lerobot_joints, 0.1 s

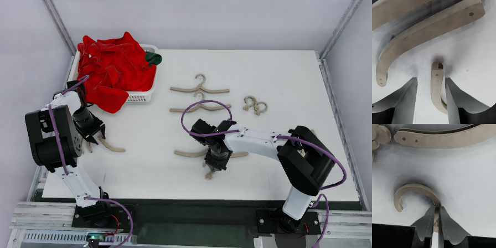R joints 52 101 62 -50 11 80, 180 -69 18, 14 -9 -99, -47 -88 1, 7. L joints 16 105 67 -49 -2 -32, 289 378 17, 1 4 -100, 75 -66 -2, 33. Camera -156 15 947, 48 2 -87, 3 -100 -1
{"right_j1.pos": 52.2, "right_j2.pos": 101.0, "right_j3.pos": 62.1, "right_j4.pos": -49.6, "right_j5.pos": 10.7, "right_j6.pos": 80.1, "right_grip.pos": 8, "left_j1.pos": 16.3, "left_j2.pos": 105.2, "left_j3.pos": 66.5, "left_j4.pos": -49.1, "left_j5.pos": -1.7, "left_j6.pos": -32.5, "left_grip.pos": 36}

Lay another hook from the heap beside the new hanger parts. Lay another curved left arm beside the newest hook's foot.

{"right_j1.pos": 52.2, "right_j2.pos": 101.0, "right_j3.pos": 62.1, "right_j4.pos": -49.6, "right_j5.pos": 10.7, "right_j6.pos": 80.1, "right_grip.pos": 0, "left_j1.pos": 16.6, "left_j2.pos": 106.1, "left_j3.pos": 66.5, "left_j4.pos": -49.6, "left_j5.pos": 0.5, "left_j6.pos": -31.2, "left_grip.pos": 37}
